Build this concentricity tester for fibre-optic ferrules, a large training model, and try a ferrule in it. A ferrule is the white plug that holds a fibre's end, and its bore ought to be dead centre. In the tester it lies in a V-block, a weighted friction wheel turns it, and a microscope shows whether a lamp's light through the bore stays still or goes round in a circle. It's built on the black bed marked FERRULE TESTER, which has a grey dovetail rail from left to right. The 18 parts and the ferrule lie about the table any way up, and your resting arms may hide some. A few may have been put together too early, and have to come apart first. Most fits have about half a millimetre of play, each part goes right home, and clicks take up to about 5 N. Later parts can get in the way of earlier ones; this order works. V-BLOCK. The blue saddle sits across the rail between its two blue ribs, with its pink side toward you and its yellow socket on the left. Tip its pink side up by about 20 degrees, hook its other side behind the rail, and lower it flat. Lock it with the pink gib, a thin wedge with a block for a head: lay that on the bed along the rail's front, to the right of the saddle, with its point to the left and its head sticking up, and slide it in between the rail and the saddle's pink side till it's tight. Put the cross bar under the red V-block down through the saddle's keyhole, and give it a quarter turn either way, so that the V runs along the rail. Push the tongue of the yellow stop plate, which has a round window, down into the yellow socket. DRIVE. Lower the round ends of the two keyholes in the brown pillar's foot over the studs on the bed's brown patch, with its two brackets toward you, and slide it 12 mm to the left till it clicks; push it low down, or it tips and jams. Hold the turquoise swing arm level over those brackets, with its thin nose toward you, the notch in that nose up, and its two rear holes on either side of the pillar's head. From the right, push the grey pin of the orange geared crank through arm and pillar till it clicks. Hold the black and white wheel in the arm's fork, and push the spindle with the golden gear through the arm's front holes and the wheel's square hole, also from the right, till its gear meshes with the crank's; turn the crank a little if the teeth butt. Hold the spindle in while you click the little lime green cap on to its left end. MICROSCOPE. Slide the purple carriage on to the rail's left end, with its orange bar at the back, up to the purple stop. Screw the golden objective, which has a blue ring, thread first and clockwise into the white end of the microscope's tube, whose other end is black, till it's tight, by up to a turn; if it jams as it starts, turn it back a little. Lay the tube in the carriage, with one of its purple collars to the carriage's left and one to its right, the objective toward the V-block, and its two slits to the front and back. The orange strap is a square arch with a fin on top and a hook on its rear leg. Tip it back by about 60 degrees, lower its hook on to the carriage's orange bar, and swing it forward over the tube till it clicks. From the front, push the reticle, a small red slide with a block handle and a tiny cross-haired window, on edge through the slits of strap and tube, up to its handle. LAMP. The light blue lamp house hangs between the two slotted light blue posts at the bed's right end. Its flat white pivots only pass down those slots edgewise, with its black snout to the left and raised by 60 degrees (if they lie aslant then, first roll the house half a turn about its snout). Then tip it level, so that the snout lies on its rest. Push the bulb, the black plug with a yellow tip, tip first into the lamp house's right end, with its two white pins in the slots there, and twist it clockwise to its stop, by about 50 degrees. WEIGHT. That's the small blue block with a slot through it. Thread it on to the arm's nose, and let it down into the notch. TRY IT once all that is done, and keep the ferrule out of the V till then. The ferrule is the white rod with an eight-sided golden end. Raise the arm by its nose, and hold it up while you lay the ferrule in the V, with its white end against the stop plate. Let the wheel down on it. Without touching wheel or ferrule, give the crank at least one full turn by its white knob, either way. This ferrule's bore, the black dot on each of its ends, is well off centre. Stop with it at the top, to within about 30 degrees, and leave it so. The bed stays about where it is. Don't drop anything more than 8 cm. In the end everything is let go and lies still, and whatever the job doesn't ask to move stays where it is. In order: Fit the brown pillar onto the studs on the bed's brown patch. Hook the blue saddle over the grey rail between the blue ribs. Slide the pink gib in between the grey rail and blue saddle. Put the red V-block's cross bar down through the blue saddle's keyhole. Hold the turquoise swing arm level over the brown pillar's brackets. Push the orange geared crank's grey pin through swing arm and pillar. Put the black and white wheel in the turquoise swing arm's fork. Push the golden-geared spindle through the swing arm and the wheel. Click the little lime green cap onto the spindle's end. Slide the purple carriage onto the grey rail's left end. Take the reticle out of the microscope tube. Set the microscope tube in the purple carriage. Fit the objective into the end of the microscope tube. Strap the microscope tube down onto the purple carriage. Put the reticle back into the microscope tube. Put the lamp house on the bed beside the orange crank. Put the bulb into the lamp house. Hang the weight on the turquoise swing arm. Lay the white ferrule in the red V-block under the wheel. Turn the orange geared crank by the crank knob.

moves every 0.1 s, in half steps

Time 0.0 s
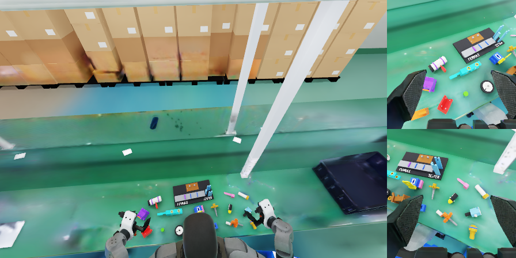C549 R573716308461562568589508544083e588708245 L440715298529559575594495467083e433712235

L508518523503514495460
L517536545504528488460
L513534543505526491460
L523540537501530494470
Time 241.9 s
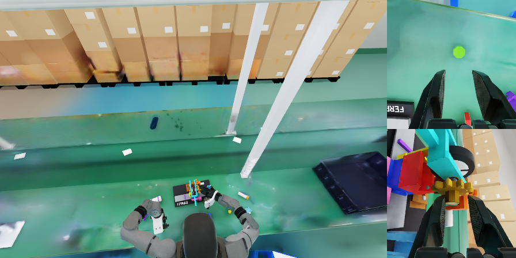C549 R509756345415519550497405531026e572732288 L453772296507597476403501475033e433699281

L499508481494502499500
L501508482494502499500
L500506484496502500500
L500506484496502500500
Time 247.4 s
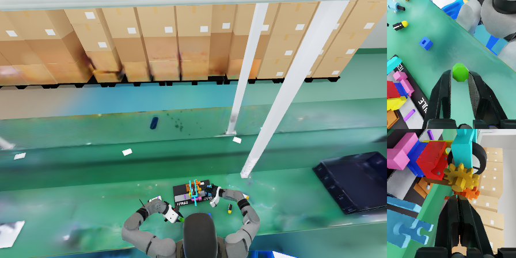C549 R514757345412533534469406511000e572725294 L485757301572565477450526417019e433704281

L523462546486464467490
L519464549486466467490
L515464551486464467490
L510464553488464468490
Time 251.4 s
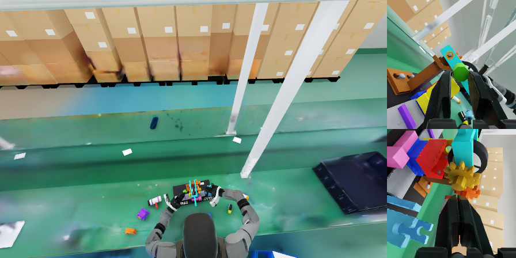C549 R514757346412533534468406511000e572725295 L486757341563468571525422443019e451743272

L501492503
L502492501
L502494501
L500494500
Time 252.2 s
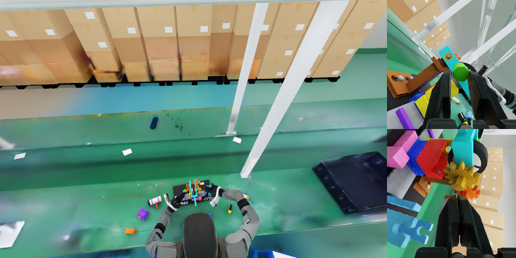C549 R514757346412533534468406511000e572725295 L486756341563467570524422442019e451743272

hold
R496500498
R492500498
R488500496
R487502495
R487502495
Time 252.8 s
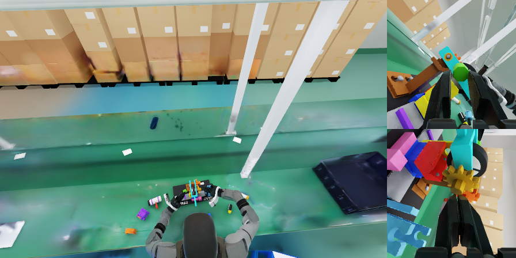C549 R512757346412534534468406510000e572726295 L486756341563467570524422442019e451743273

R487500495
R487500495
R483498493
R483498489
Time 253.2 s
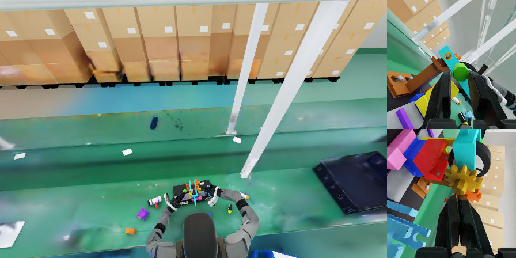C549 R512758346414535536467406511000e572726295 L486756341563467570524422442019e451743273

R484494487500494504500
R483492486499492506500
R482492483499490506500
R483494486499492506500
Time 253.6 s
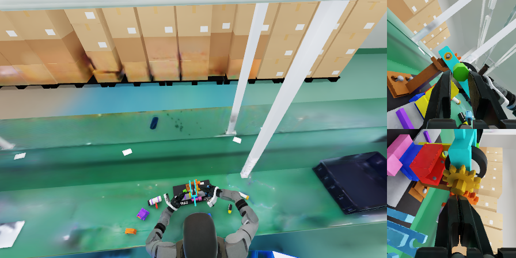C549 R510757345412533535468406510000e571726295 L486756341563467570524422442019e451743273

R493498492
R497500494500498500500
R499502497
R503502499499500497500
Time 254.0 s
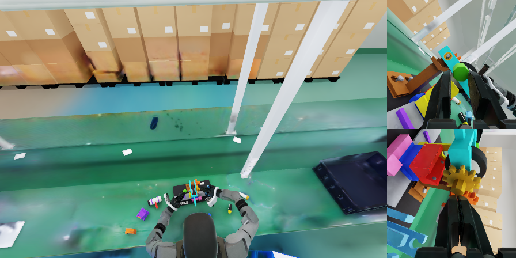C549 R510757345412533535468406510000e571726295 L486756341563467570524422442019e451743273

R502504496
R501502498
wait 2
L503500499
L507500499502502501490
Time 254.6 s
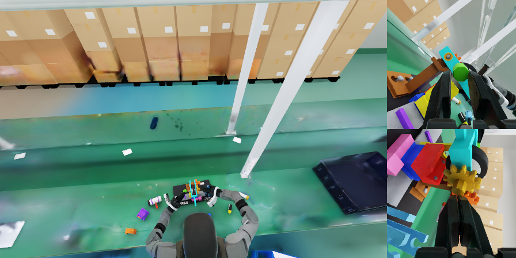C549 R511757345413534535467406510000e571726295 L486756341563467570524422442019e451743273

L507498499
L505500498
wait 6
L503502499
L507500499
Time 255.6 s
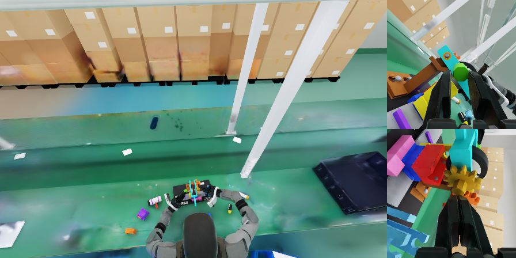C549 R511757345412534534468406510000e571726294 L487756341564467570524423441019e452743273

L509500500
L512500502
L512502502
L512500502e512508495
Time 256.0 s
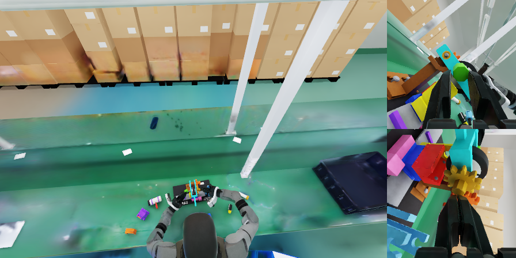C549 R511757345413534535467406510000e571726294 L488756341563467570525423441019e453744273

L514500503e514510494
L516500504
R496498498 L519500503
R496500495 L521500500498506499490
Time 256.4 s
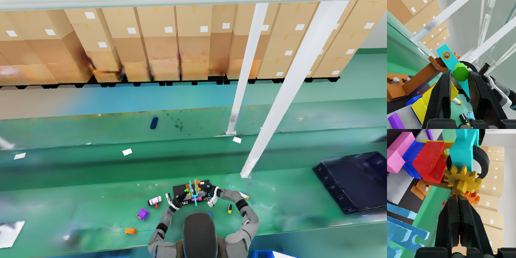C549 R511757346413534535467406510000e572726294 L489756342563467570526424441019e454745272

R496500495 L522500498498506499490
R496498495 L524500497497508496490
R496498495 L522498496497508496490
R496498495 L522498496499506497490
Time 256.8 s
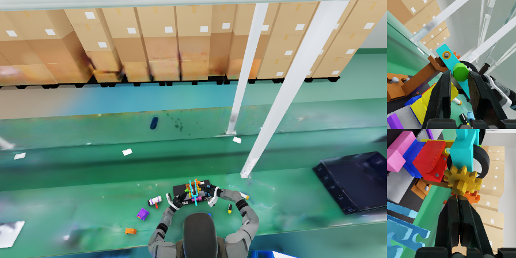C549 R512757346413535536467406511000e572726294 L489756342563467570526424441019e454745272

R493498496 L520498497498506499490
R493498496 L520498497498506499490
R494500494 L520498497497508496490
R494498494 L520498497499506497490
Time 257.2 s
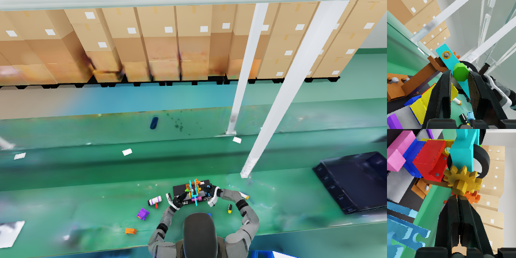C549 R512757346413535536467406511000e572726294 L489756342563467570526424441019e454745272

R493498496 L520498497499506497490
R492498494 L517498498499506497490
R494498494 L514500499
R492498494 L510500499498504499490
R493498496 L504500500500502500490
R493498496 L504500500500500500490
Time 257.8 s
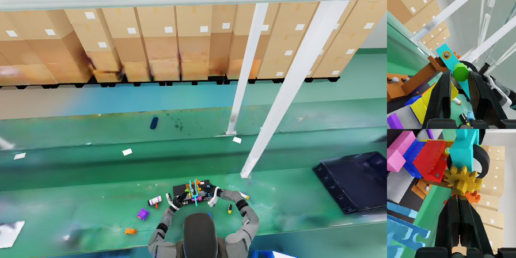C549 R512758346413535536467406511000e572726294 L489756342563467570526424441019e454745272

R494500494 L504500500498500499514
R493498496 L507500499498500499511
R495498497 L507500499498502499509
hold
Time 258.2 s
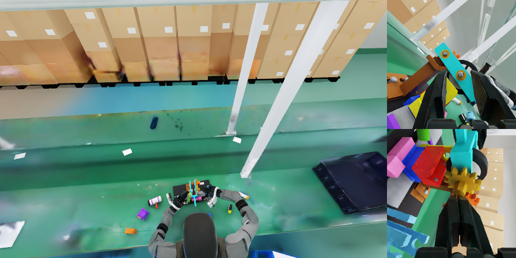C549 R510757345412534534468406511000e571726294 L490756342563467570526424441029e454745272

R503500504
hold
hold
hold
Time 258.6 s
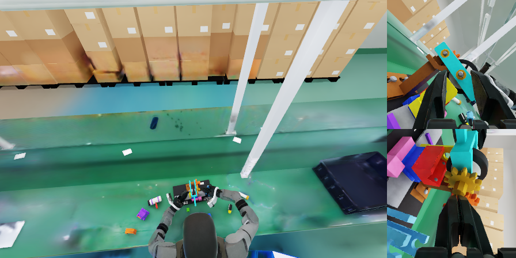C549 R510757345412534534468406511000e571726294 L490756342563467570525423441029e454745272

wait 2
L493504492
L484510483
L477502476
L475488475
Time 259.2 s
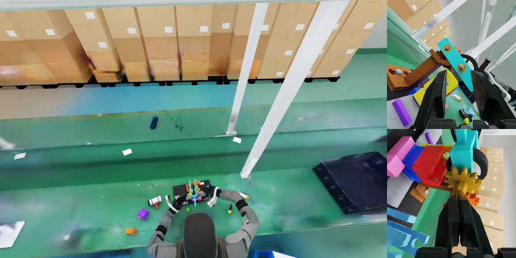C549 R510757345412534534468406511000e571726294 L488758338564468570526423442029e453745270

L482482483504510505500
L490484493503518511500
L487482502501526519472
L482482504498530524472
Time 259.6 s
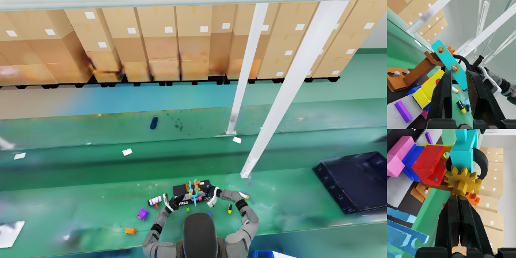C549 R510757345412534534468406510000e571726294 L485754337574473562525426438008e448741271

L486478506496534525485
L490478506493536521500
L500496504490534519500
L505514503486532517500
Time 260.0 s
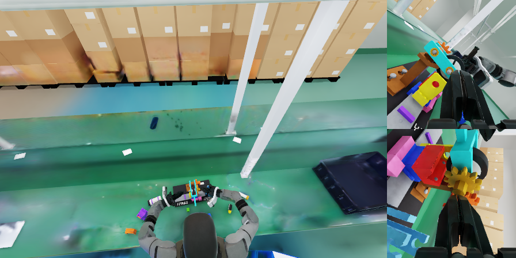C549 R511757345412534534468406510000e571726294 L485751339588485545521427435000e444734278

L504526502488520514500
L502524501491508509500
L497520501495500504500
L498508504
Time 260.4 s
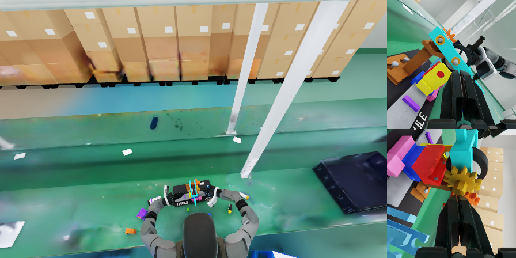C549 R511757345412534534468406510000e571726294 L486756338592493539521425438000e445733282

L501504507
L504496509
L506494510
L504494509502498501500
